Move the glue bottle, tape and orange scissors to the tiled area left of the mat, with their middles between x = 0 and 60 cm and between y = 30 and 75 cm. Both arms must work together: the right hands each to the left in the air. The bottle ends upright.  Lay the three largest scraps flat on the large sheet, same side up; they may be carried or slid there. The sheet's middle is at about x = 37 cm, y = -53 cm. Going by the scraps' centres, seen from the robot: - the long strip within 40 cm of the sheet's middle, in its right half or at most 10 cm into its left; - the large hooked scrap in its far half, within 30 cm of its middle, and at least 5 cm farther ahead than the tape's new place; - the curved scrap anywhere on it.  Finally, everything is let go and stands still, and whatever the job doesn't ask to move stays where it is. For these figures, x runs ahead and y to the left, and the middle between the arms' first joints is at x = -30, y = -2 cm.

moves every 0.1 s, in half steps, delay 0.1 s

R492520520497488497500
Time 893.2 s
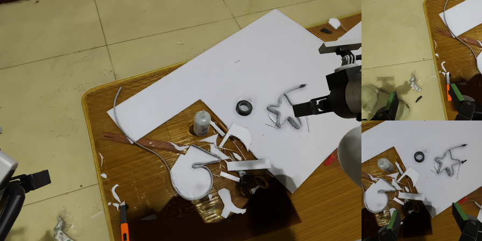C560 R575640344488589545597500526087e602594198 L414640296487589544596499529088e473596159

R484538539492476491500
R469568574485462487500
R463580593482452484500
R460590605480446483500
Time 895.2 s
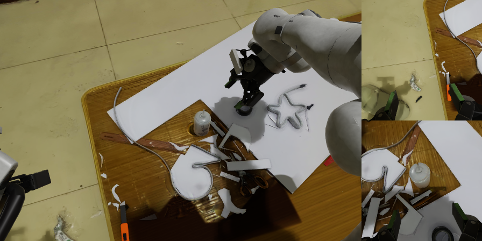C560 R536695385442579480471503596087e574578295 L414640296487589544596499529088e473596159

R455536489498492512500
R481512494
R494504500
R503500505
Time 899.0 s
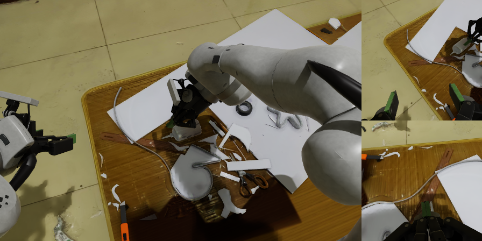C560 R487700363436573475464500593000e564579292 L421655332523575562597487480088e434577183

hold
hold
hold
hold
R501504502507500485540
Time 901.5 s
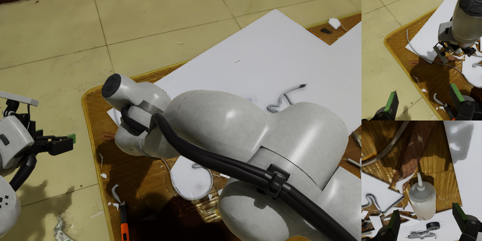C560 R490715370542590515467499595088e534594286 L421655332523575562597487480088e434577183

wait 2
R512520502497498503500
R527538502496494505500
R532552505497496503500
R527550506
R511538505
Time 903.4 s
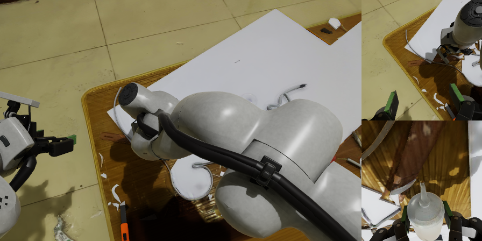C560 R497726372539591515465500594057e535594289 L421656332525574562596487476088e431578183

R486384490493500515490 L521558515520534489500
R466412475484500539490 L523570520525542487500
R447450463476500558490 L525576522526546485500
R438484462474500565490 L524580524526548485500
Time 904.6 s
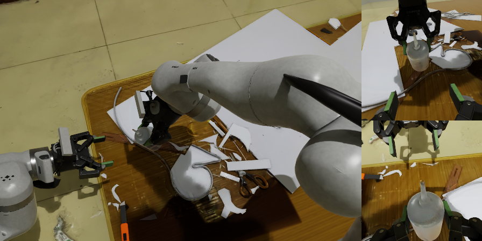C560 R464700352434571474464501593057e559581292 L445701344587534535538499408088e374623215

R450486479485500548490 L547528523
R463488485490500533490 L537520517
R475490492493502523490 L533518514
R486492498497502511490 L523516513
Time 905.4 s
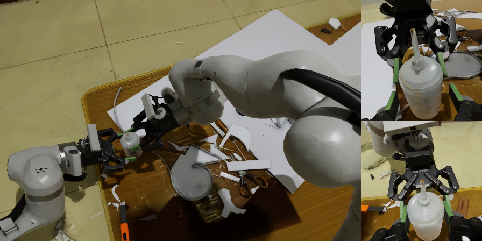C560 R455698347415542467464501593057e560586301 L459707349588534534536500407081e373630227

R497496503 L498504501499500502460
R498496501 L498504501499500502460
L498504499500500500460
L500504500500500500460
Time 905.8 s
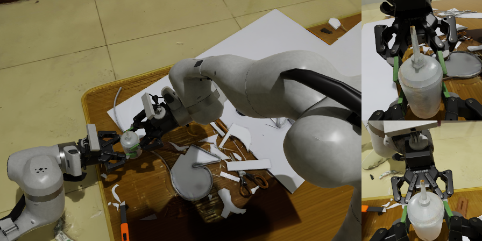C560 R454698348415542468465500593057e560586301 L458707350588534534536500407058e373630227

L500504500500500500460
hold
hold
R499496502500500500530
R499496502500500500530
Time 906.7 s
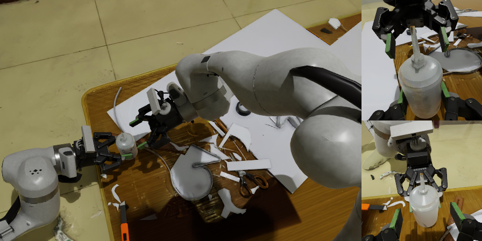C560 R460694351415542469467502594085e563583298 L452708348587534535537500407058e372630224

R597504517474536463460 L372496501500488500490
R581520508468546455460 L370496521499484498490
R570534504467548450460 L377496548501478498490
R570528509466548452460 L383496561501476498490
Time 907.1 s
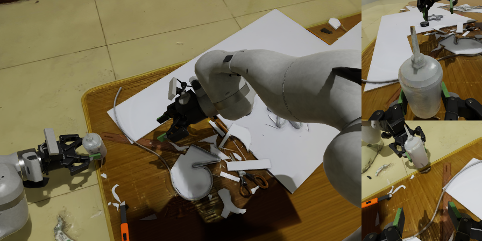C560 R479695356421559483500527596071e569576289 L424708350582535545548500412058e372631216

R576526511468548455463 L383498567501474498490
R576528511468550455472 L380498570500474500490
R575528508469552457481 L380498570501474498490
R576528511471554458489 L380498570501474498490
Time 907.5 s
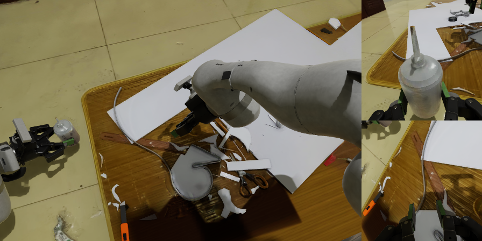C560 R494700358439579493546543578035e571573282 L398709364572535560564500423058e371637219

R576528511474558461500 L388518564501476498490
R576528511476560461500 L395536562500476500490
R574530510479562464500 L433554542502484501490
R576530513479564466500 L463560524502492499490
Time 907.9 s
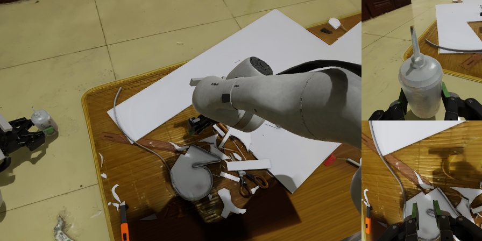C560 R509705361460592498584537539029e572572280 L376715376560535572577500436058e371644226

R574530512485568468500 L488544507
R569530513488564469500 L491524503e502508513
R542522506494540479500 Le501484511
R544524507494540479500
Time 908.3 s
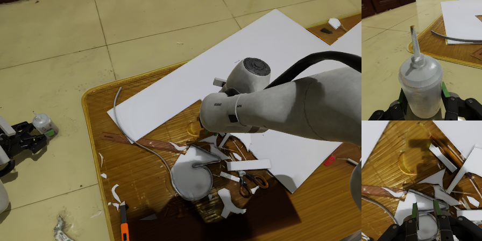C560 R523710363479598501598521493029e572572280 L373724378559534573578500437058e371651229

R557528511492560477500
R567552512494558473500
R553566510494550477500
R528566511496530486500
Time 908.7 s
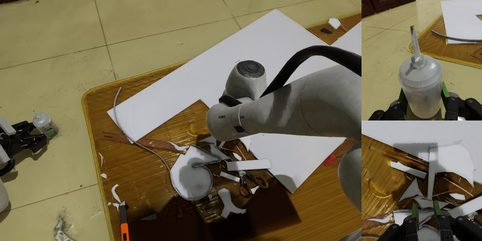C560 R535718365495600500588505454029e571574284 L373724378559534573578500437058e371649230

R510556507500510492500 Le500484506
R501526504 Le502484507
R502508501
R504498501
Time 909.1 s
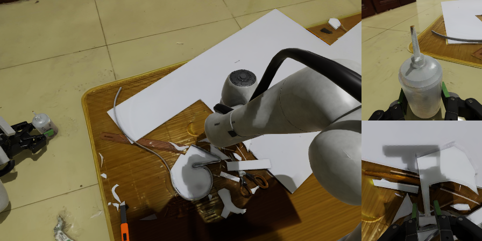C560 R537727366500600500584500445029e566578291 L373724378559534573578500437058e371648231

hold
hold
hold
hold
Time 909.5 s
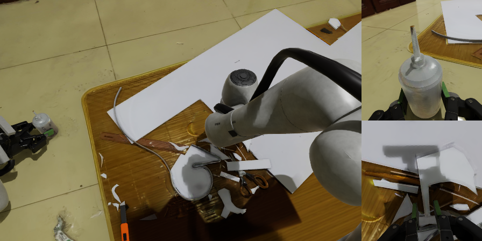C560 R537727366500600500584500445029e566578291 L373724378559534573578500437058e371648231

hold
hold
R502506501
R502512501
R504516501498498499500
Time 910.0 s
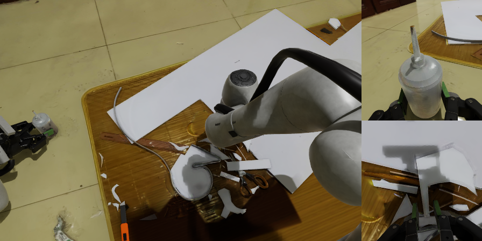C560 R537727366500600500584500446029e566578291 L373724378559534573578500437058e371648231

R501516502
R499514504
R496514501
R496514501
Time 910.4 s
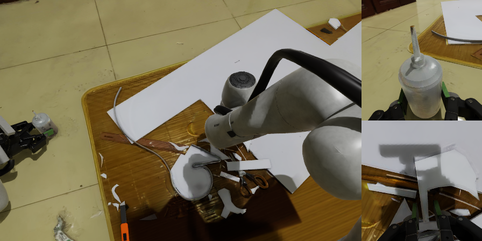C560 R538730366501600499584499446029e565579293 L373724378559534573578500437058e371648231

R498512501
R499506502499500502471
R498500501501500502471
R498498501499500502474
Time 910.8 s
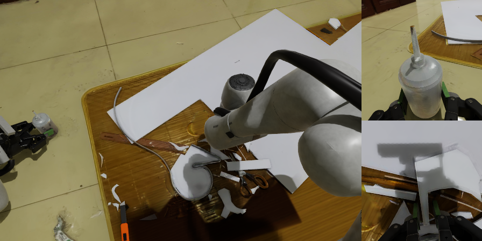C560 R538732366500600499584499446021e564580294 L373724378559534573578500437058e371648231

R498500499500500500483
R499500498500500500489
R498500499500500500489
R498500499500500500489
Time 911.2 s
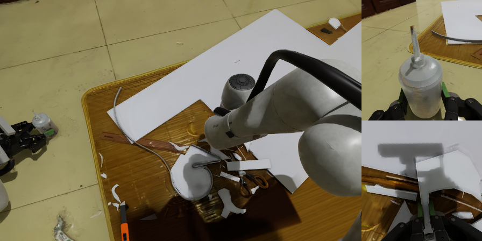C560 R538732366500600499584499446012e564580294 L373724378559534573578500437058e371648231

R499476502 L500500500500500500530
R499450504 L501500498500500500530
R496422534500494500490 L499500498500500500530
R493416563500490500490 L499500498500500500523
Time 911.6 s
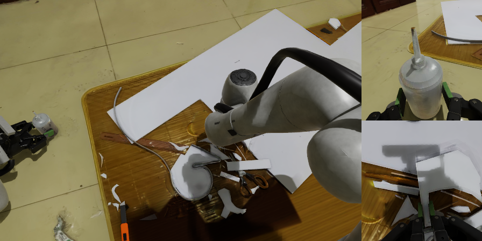C560 R537725367500600500585500447012e566578292 L373724378559534573578500437069e371647231

R487452605499486498490 L485492481500500500514
R484486623499484498490 L472484462500500500505
R478512635499482498490 L450468430
R476508635498482499490 L440460415e496460436
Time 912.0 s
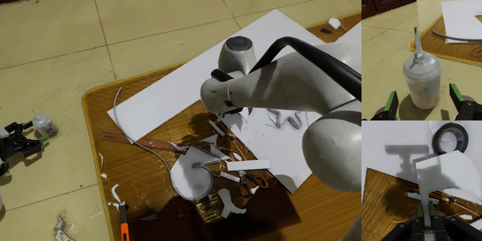C560 R534716389500600500590500457012e565582297 L368722373559534574578500438088e371645227

R477498631498482501490 L469438409499510491500
R477500631498482501490 L504420411499518483500
R479520625498484499490 L540410424498524479500
R478532619498484499490 L556408431497526476500
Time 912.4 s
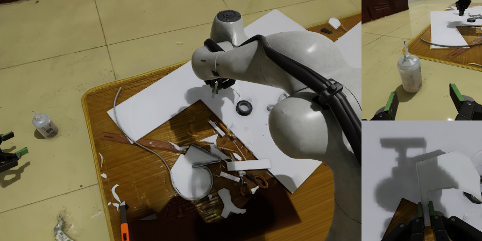C560 R530717415500600500595500469012e561597313 L364707354568529568572493431088e371636215

R484550581500488500490 L567410437496528474500
R491558550 L560410439497526474500e505492462
R495544517 L550422444499522477500e503502463
R495528509 L544436451498518480500
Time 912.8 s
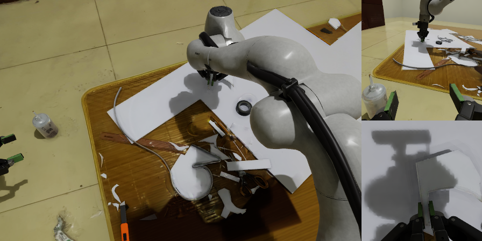C560 R527727430500600499597500475012e559613324 L377688341584516552554479419088e373630208

R499510502 L531458468497512489500
L522468482498510493500
L509486490
L501496496
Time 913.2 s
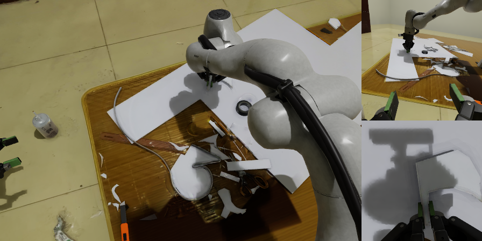C560 R527730430500600499597500475012e558616325 L384679335589509544545474414088e373630205

L496502499
hold
R500500500500498500516
R500498500500498500516
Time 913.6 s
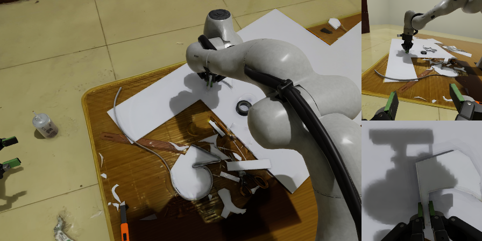C560 R527730430500600500597500476012e558615325 L384679334589509544544474414088e373630205

R505472497500498500516
R511446493500496500507
R544434459498484499500
R576444429498472499500
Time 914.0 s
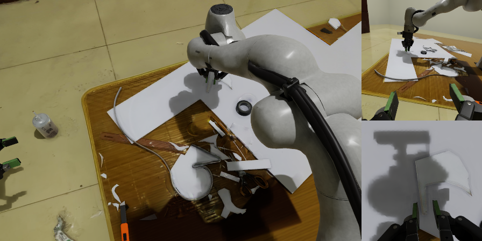C560 R529723429500600500598500479028e560610323 L384679334589509544544474414088e373630205

R599480407500466500540
R602502404502462501540
R593520409502464501540
R583518421502468501540
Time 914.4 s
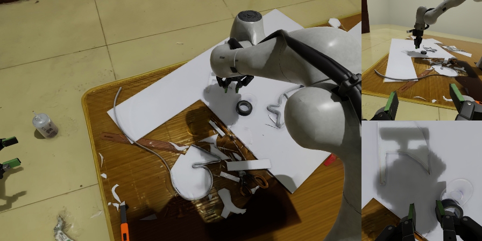C560 R548719412500600499600500504043e569593313 L384679334589509544544474414088e373630205

R556522446500478500540
R534528464500486500532
R510520488500492500523
R503506497502498501515
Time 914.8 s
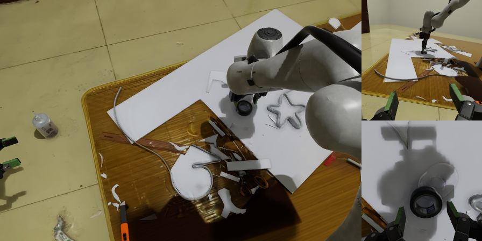C560 R559724401500600499598500519077e574587308 L384679334589509544544474414088e373630205

R501496502500500500507
hold
hold
hold
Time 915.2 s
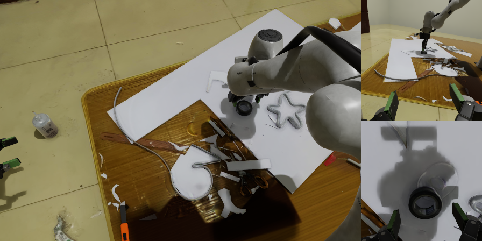C560 R559724402500600500598500519088e574588309 L384679334589509544544474414088e373630205

hold
R498514493
R497530489
R498538493
R500532500
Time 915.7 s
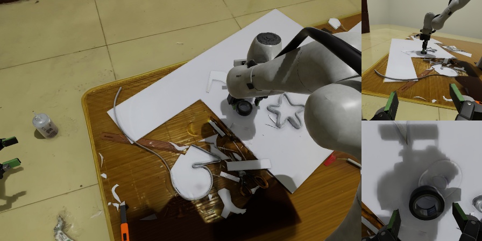C560 R559728400500600499598500519088e574588309 L384679334589509544544474414088e373630205

R499514502502500499460
R499504502502500499460
R500502500500500500460
R502500501500500500460
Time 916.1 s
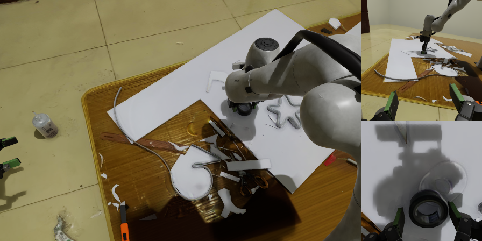C560 R559731400500600500598500519071e573590311 L384679334589509544544474414088e373630205

R502500501500500500460
R500502500500500500460
R500502500500500500460
R498474499499500502460 L521498506
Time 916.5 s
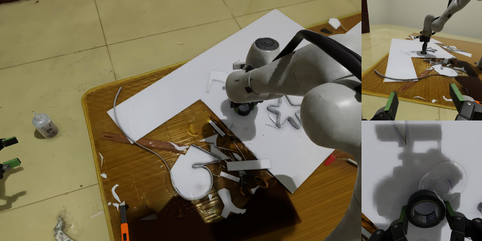C560 R559731400500600500598500519063e574589310 L384679334589509544544474414088e373630204

R496448499 L545498511
R471408485492500514490 L579496522
R451392470486500525490 L597496525
R417406458478498544490 L613494528e504492487
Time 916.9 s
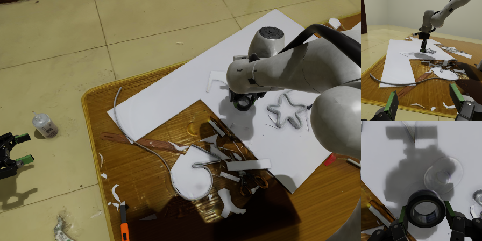C560 R555718398494600497598507519063e575585306 L395679337590509543544474414088e374629204

R398428450473500554490 L617496529e500500492
R380450447468500563490 L619496528
R382450447470500564490 L618498530
R380448447471500562490 L618494532
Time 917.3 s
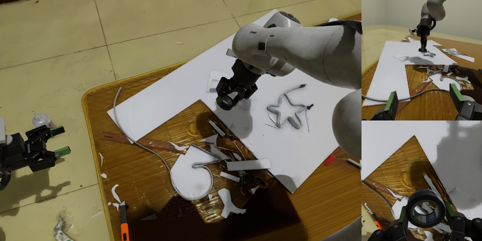C560 R532702387455586477587548513063e580582302 L420677343590509543544474414088e374628204

R382450447471500560490 L617496534
R380448449471500562490 L617498534e490524534
R384448450471500562490 L615500533e489534543
R385448451471500562490 L616502539
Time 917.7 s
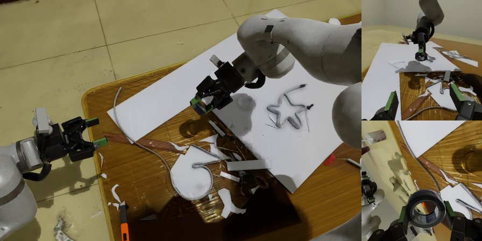C560 R507691375423551461556583498063e582586308 L446676350590509543544474414088e373630211

R385448451471500562490 L614506543
R400456457475502553490 L601508545
R417462464478502546490 L589512544
R442468476484500531490 L565510534
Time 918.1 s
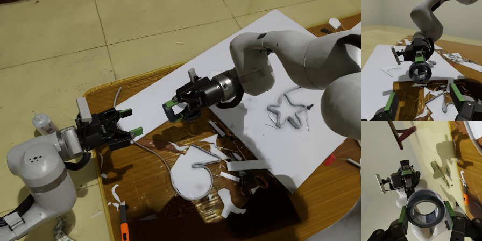C560 R484681364411506456517596479063e583594316 L469676358590509543544474414088e372636225

R461478484489500522490 L549508530
R484488497497500510490 L535508521
R496494499 L528508517
R503498503 L516506509500498500460
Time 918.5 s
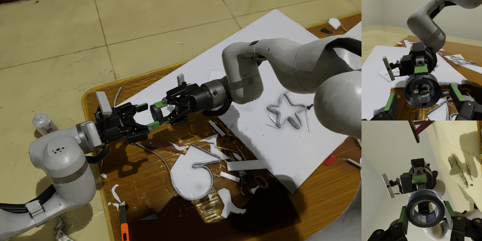C560 R477678361411491456504596473063e582598320 L479677363590509544544474414088e373640235

L505504506500498500460
L500504500500500500460
L500504500500500500460
L501504498500500500460
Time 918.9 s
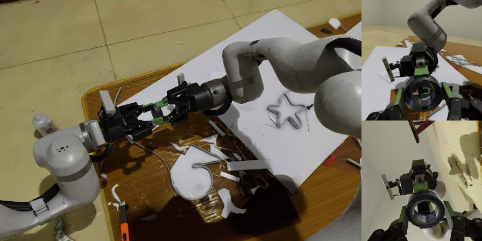C560 R477678361411492456504596473063e583598320 L480677364589509544545474415065e373641237

L502504499500500500460
L501504498500500500460
L501504498500500500460
L501504498
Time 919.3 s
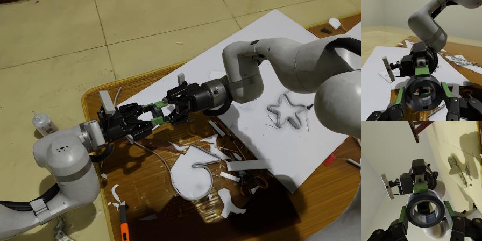C560 R477678361411492455505596473063e583598320 L480677364589509544545474415063e373641237

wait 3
R499496502500502500525
R499496502500502500525
R523500513500502500525 L482504490
R547508523501500498518 L463504483
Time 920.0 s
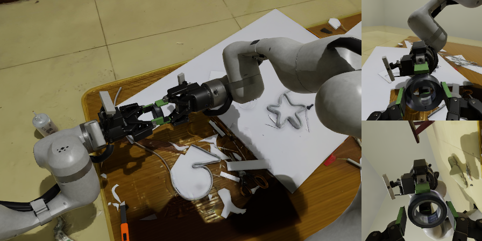C560 R478677362411492456504596473074e583597319 L480678364589508544545474415063e373640236

R580528504508498481479 L426504467498502508490
R588544479514496467471 L405506456493502515490e501424427
R573550447521498452470 L389522452486502527490
R556550431523500446478 L387530451483504537490
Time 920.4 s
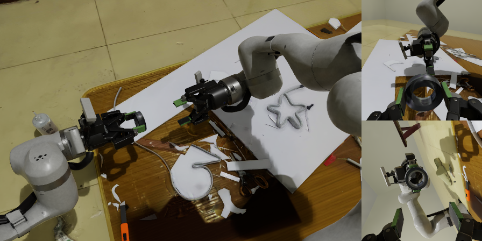C560 R493683362411510456520596480075e585591313 L464681357588517544547475415063e373630226

R549558423523500444487 L389544458477504549490
R554556426523498446500 L390550464474504559490
R560556433523498446500 L393556465470504564490
R560556433523498444500 L391558467470504564490
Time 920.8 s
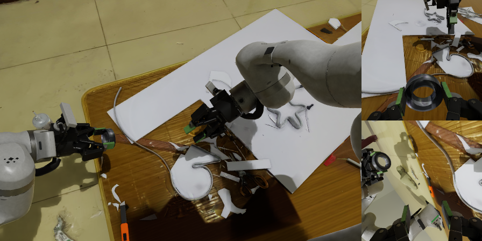C560 R505693348423551461557582495057e581576292 L440692348575556536554481418063e386602220

R557552430525498445500 L387560466470504564490e593412545
R557552430525498447500 L388562468470504564490e589434556
R559554430523498446500 L390564471470504564490
R560554433523498444500 L389564473473502563490
